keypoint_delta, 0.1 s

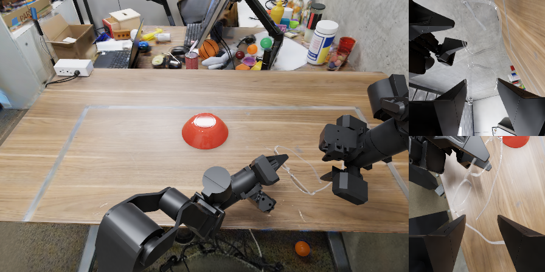R 276 470 338, -30 92 26, 32 -16 93, 46. L 183 491 379, 86 -19 48, -6 89 45, 39. Camera 641, 0 73 68, 100 0 0

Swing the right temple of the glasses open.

R475488513500499504498500496 L500500500501491495499509505
